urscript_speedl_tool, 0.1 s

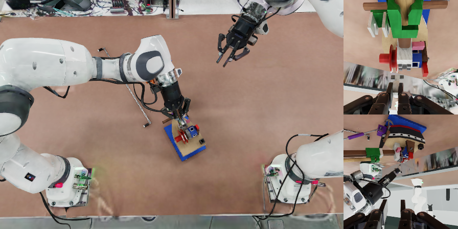R 190 668 459, -55 40 -74, 81 2 -59, 22. L 34 808 265, 30 70 -64, 89 3 45, 8. Camera 1042, -1 94 34, 100 1 0

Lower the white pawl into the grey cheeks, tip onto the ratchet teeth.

speedl(in_tool([0.000, 0.000, 0.000, 0.00, 0.00, 0.00]), a=5) # right
rq_move(191) # right
speedl(in_tool([0.004, 0.003, 0.000, 0.00, 0.00, 0.00]), a=5) # left
rq_move(255) # left
